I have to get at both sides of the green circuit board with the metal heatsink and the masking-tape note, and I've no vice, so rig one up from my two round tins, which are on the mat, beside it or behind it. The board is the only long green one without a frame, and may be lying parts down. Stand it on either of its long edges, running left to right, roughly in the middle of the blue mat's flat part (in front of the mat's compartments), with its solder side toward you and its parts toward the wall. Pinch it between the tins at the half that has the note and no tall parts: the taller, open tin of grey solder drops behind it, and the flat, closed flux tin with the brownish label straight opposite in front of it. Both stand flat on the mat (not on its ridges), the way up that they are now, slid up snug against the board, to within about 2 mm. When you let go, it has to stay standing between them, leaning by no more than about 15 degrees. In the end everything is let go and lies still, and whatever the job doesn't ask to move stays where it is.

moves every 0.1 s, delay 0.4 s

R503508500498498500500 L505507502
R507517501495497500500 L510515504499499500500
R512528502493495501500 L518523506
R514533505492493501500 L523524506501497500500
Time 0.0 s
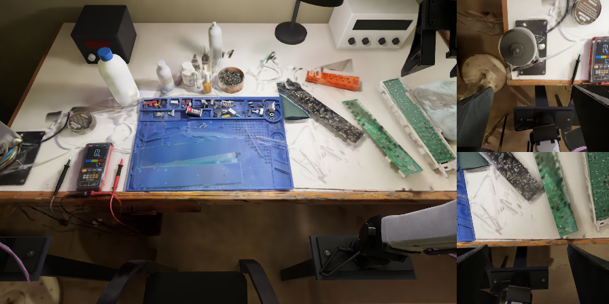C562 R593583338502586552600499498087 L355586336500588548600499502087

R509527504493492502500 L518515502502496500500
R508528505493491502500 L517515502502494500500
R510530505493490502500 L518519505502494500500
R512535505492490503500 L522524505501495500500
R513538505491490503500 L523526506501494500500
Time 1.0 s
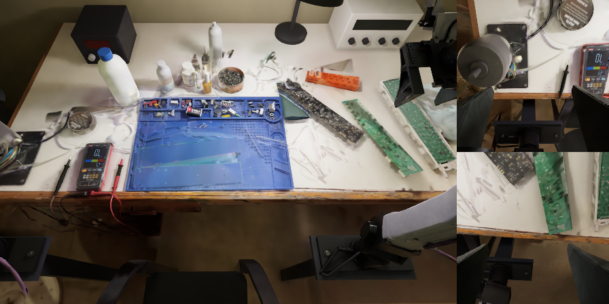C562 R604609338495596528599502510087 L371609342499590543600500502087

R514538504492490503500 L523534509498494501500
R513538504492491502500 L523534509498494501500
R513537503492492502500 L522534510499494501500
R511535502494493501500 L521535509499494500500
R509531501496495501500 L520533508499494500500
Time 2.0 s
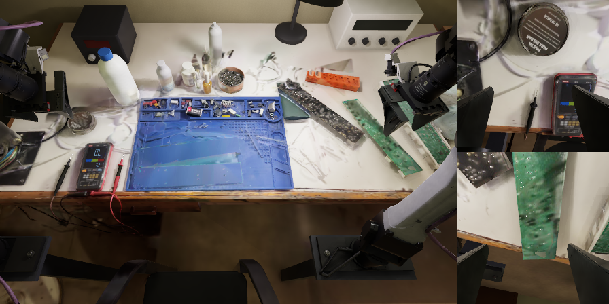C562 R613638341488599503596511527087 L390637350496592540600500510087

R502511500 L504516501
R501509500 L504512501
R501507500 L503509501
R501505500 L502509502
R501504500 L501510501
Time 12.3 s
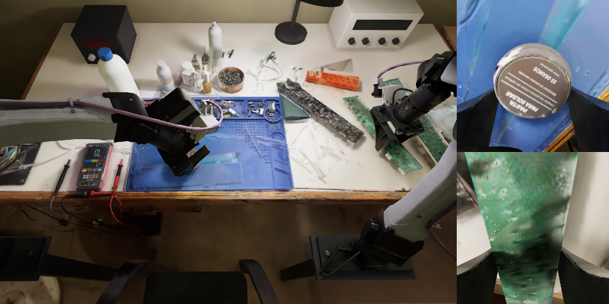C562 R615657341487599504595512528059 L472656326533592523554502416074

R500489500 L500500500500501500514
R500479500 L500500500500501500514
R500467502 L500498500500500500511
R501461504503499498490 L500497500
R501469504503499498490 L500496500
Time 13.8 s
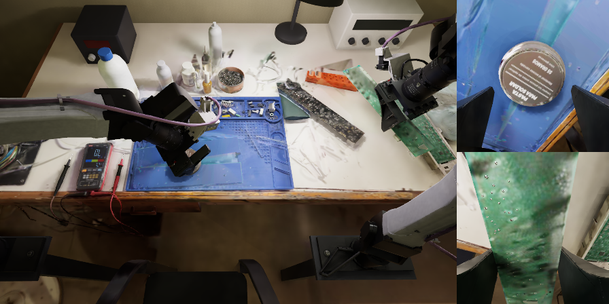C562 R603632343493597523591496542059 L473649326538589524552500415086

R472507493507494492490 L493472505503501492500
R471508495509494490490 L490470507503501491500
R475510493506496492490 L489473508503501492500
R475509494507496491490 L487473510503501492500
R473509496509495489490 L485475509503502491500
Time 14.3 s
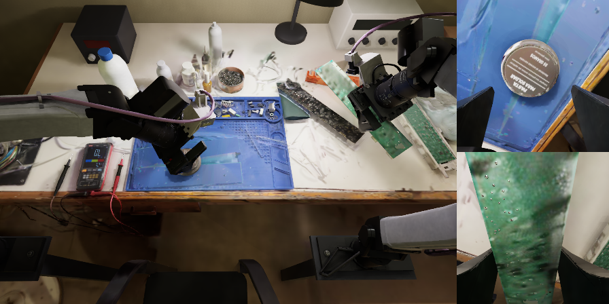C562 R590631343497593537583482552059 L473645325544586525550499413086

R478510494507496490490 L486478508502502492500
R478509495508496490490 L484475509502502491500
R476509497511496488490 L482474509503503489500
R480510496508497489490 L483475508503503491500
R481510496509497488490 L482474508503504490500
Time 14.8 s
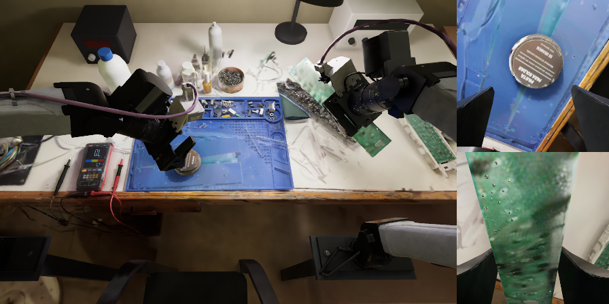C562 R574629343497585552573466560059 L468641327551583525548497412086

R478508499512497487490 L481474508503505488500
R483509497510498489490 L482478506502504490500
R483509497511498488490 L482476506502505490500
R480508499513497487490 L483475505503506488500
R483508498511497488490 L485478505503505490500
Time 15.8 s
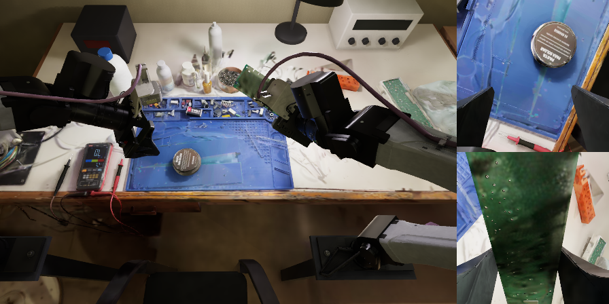C562 R547626343492562578551435556059 L456633331569569522538491408086

R484513498511496484490 L489480502503505489500
R486516496511496481490 L489479500503505489500
R481514498514495481490 L490479499503506488500
R485514497511496483490 L491481500503505490500
R486517496511496480490 L492481500503505490500
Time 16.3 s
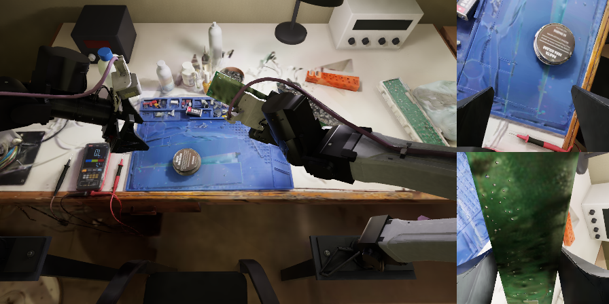C562 R532626344486547587539422549059 L451630333578559519532489406086

R481515498514495481490 L493481499503506489500
R485516497511496482490 L492482499502505491500
R485521495510495478490 L494483498502505491500
R480518496513495479490 L496483498503505490500
R485518495510496482490 L496485498503504492500
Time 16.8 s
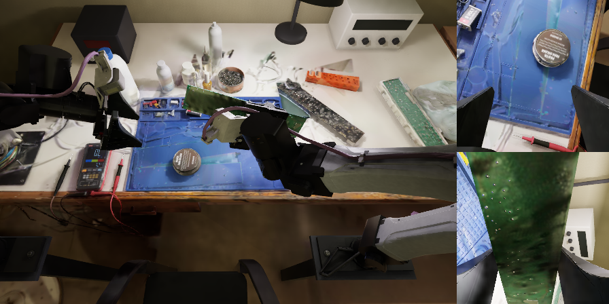C562 R518624345478529593529411535059 L449627334585549516525488404086

R487520495509496480490 L496485498502503493500
R485515497511496483490 L497484498503503492500
R485516496509496484490 L502485499503503491500
R487518496507497483490 L507488499502504491500
R493513497504499488490 L517494499500503493500
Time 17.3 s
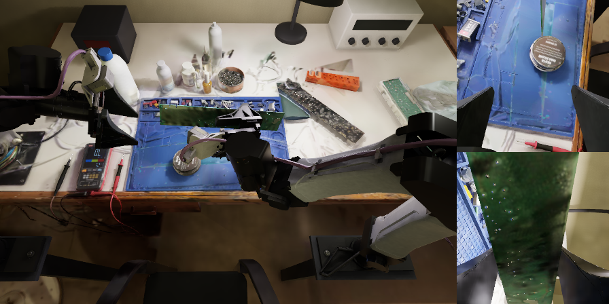C562 R507625345471517594515403522059 L448625333590542512519487403086

R496510498502500492490 L523503499497502496500
R498509498501501495490 L518509498495501499500
R498509498501501497490 L518506500496499500500
R499510498500501497490 L517498505
R499510498500501497490 L518497507
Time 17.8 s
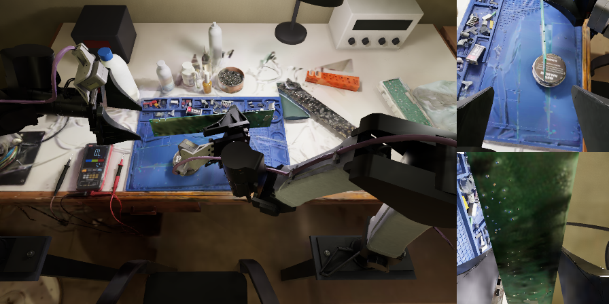C562 R502627344468512594502401513059 L453622334594531510513493401086

R499510498500501497490 L517494509500497499500
R499510498500501497490 L514490510501497498500
R499511498 L513488510502498497500
R499511498 L513489510501498497500
R499511498 L513490510501498498500
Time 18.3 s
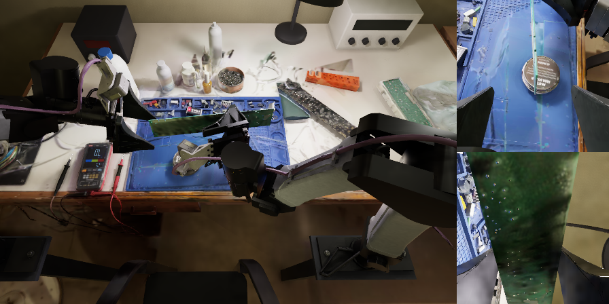C562 R502626344468511594501401512059 L459628332594534507512488401086

R499511498 L513490509501498498500
R499511498 L513489509501498498500
R500509498 L510488509501498498500
R501504498 L508488509501497498500
R502500499 L506487509501497498500
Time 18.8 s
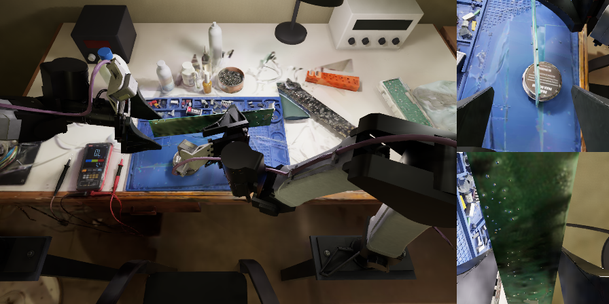C562 R502627344468511594501401512059 L462629333594533507512488401086

R502500500 L506487508501498498500
L506487508501498498500
L506487508502498498500
L505488508501498498500
L505488508501498498500
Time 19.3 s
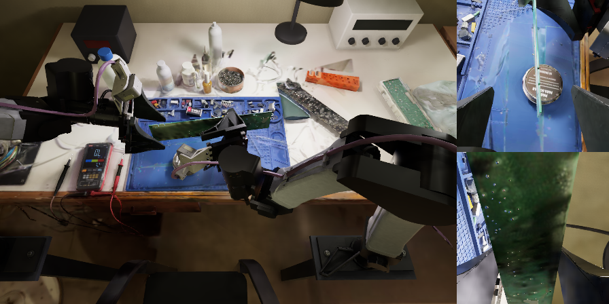C562 R502629344468512594499401512059 L464629333594533508512488401086

L505488508501498498500
L505488508501498498500
L505488508501498498500
L505488508501498498500
L504490506
L502495503
L501498501
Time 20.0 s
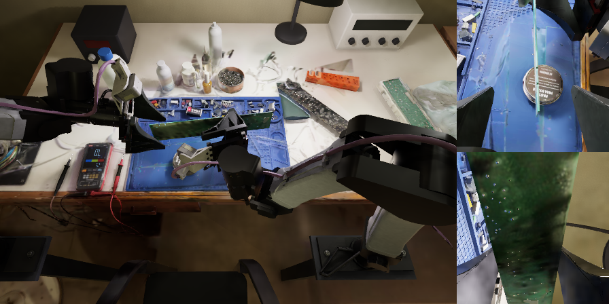C562 R502629344469512594499401512059 L464629333594533508512488401086

hold
hold
hold
hold
hold
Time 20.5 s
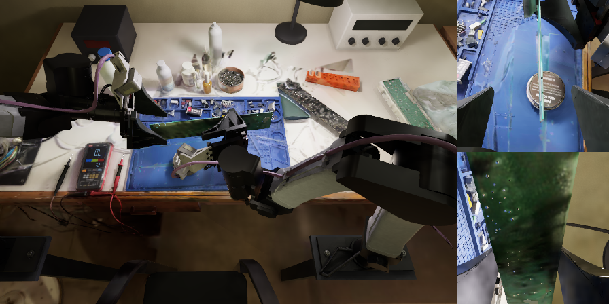C562 R502629344469512594499401512059 L465626335594532510514489402086

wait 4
L500499497500500500460
L500499495500499500460
L500498493500499499470
L499498492500498499491
L497498494501498499460
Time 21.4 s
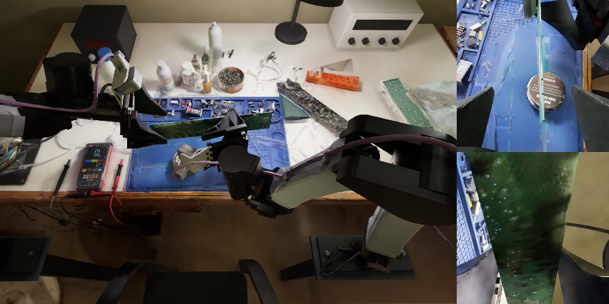C562 R502629344469512594499401512059 L465626335594532510514489402069

L495500494500499500461
L494500495500499500480
L493500496
L493500496
L493500496
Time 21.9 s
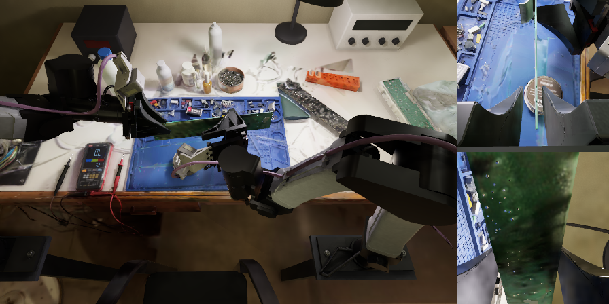C562 R502629344469512594499401512060 L467625334595531510514489402001

R500500500500500500528 L493500496
R500500500500500500528 L494500497
R501500500500501500520 L496499498
L498495500
L499493500
L499493500
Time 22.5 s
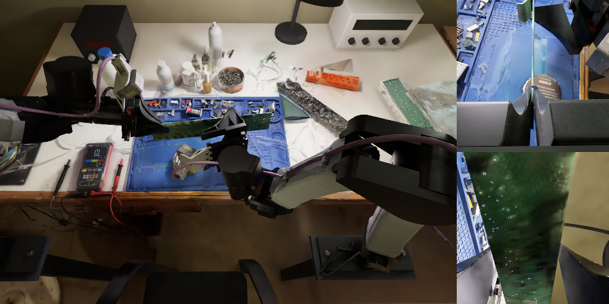C562 R502629343469512594499401512086 L466627333594532511516488402001

R504499491 L500492500
R507498482 L500492500
R511497470 L500492500
R519496463 L500492500
R521494467499502502500 L500492500
R522495474498504503500 L500492500
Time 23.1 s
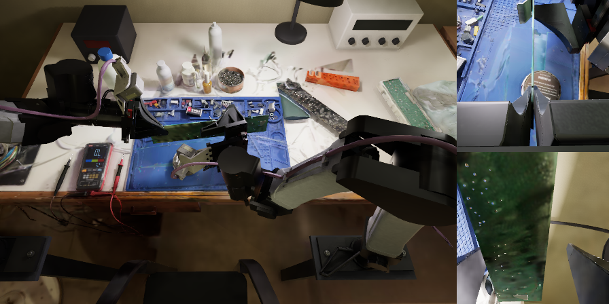C562 R501629342469512594499401512086 L466628332594533512516488402001

R520496485497506505500 L495497504504503498499
R518496493496506508500 L490502508506506498499
R517494499495508512500 L484510513508510498499
R515492502494509516500 L480516518510512498499
R514488505493511521500 L483524515509513499499
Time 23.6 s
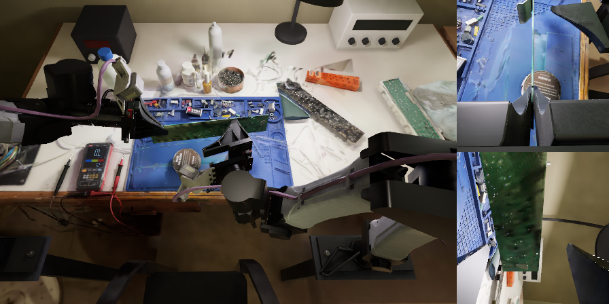C562 R504626329468512594499401513086 L466627332594532512516488402001

R512482507492512525500 L486533509506514500499
R512479509491514529500 L493534502504511500499
R513479512491515531500 L497530499503509500499
R513481514492516532500 L499523496501506500499
R512483514492516532500 L499518496499505501499
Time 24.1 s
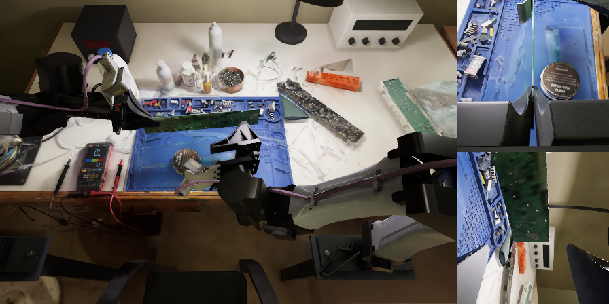C562 R508626329475518595510403521086 L459630340595529507508498400001

R512484514492516532500 L498514497499504501499
R511484514492516532500 L499513498499503501499
R510484516492516532500 L499513499498503501499
R508486517492515532500 L498513499498503501499
R507489519492515532500 L498513499498503501499
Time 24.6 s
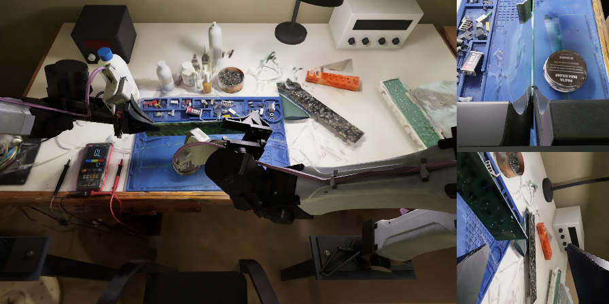C562 R512621333487525596539412528086 L458634340596528504503501400001

R506491520491514531500 L498513499498503501499
R505494523491514530460 L498513499498503501499
R504499524490514529460 L498513499498502501499
R503505527489514527466 L498514499498502501499
R501511529488514526487 L498514499498502501499
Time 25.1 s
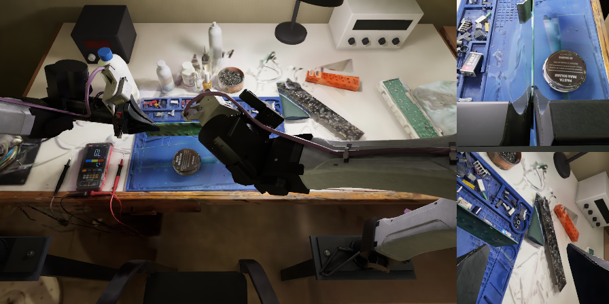C562 R516617340498534594568431526086 L458634340596528503503501400001

R501516533488514525493 L498514499498502501499
R500518535488514524500 L499513500498502501499
R500521537488513522500 L498513500498502501499
R499523538488512521500 L498511499
R499520530489510517500 L499508500
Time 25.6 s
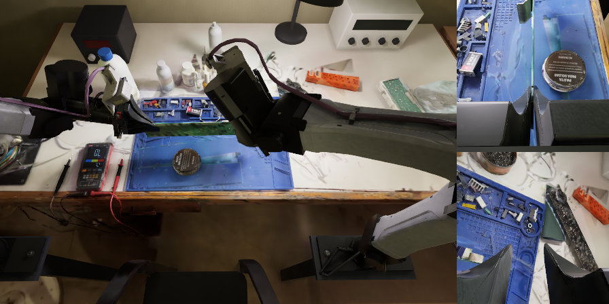C562 R518617350504544590587455518035 L458634340596528503503501400001

R499521529490509515500 L499508499
R498522531490508514500 L499508499
R499524536490509513500 L499508499
R501520524492507509500 L499508499
R500520524493506509500 L499508499
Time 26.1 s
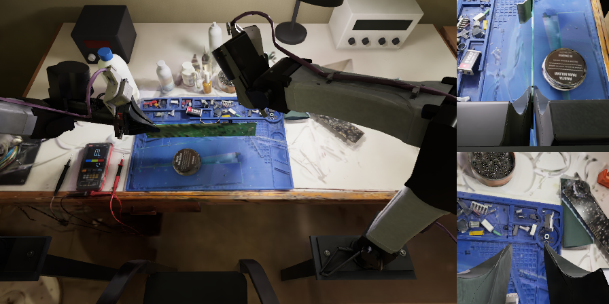C562 R518624366507558581598479506035 L458636340596528502502501400001

R500520528492506509500 L499507500
R500523536492508509500 L499504500
R504521525493507507500
R502520524494505506500
R500517527494504506500
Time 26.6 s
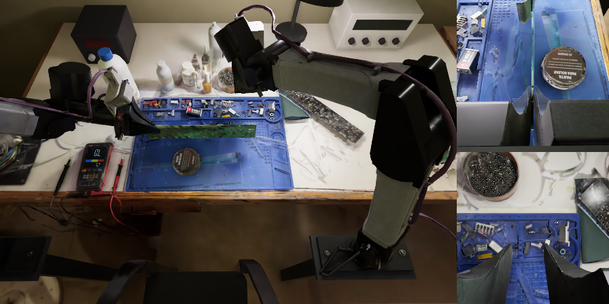C562 R516631378507565575600491499035 L458637339596529501501500400001

R500516531495504506500
R504518528495504504500
R504515523496503503500
R502511519497502502500
R503509515498501502500
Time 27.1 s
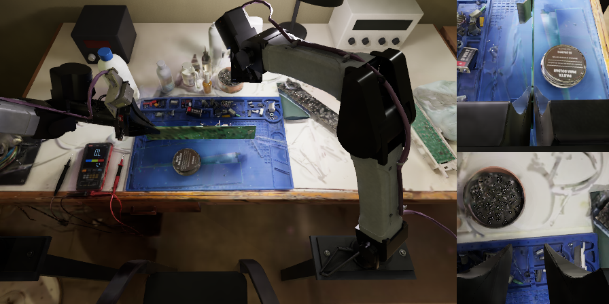C562 R515638391507570571600497493035 L458638339596529501501500400001

R504508513
R506509511497501501500
R506509510497501500500
R507510510497501500500
R507510509497501500500
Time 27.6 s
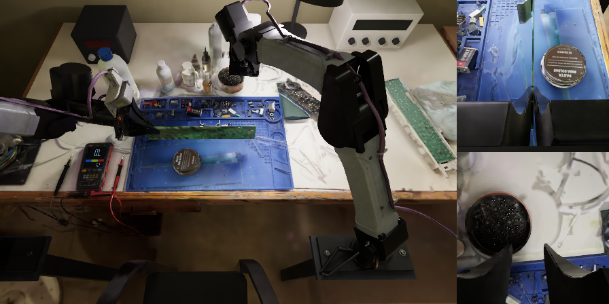C562 R514641399507571570600499491035 L458638339596529501501500400001

R507509509497501499500
R508508506497501499500
R508508504
R509507502
R509507502
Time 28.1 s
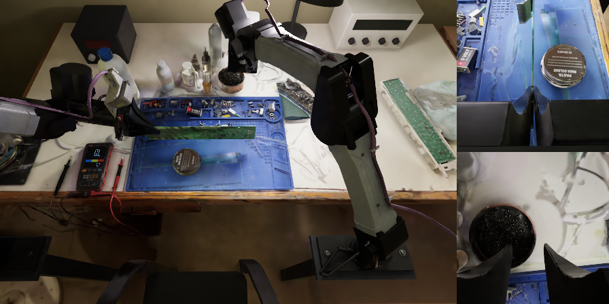C562 R513642402507572569600500490035 L458638339596529501501500400001

R509507502
R509508501
R509508501
R509508501
R509508501
R509508501
R509508501
R509508501
R508507502
R506506501
R505505501
R505505500
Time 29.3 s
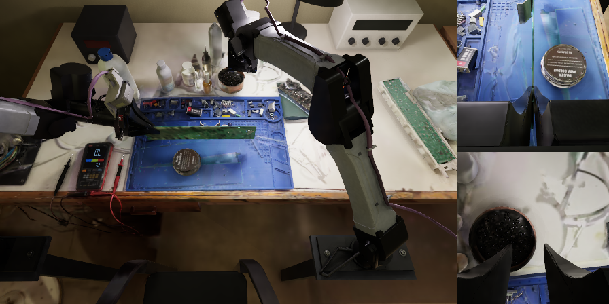C562 R514643403507572569599499490035 L458638339596529501501500400001

R505505500
R505505501
R505505500
R505505500
R505505500
R505505500
R505505500
R505505500
R505505500
R504505500
R504505500
R503504500
R503504500
R502503500
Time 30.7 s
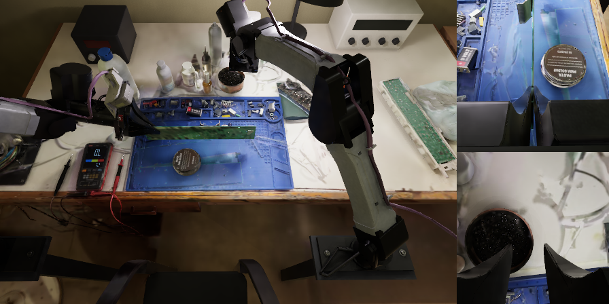C562 R514643403507572569599500490035 L458638339596529501501500400001

R502502500
R502502500
R502502500
R502510502 L502509499
R503518504 L503519499
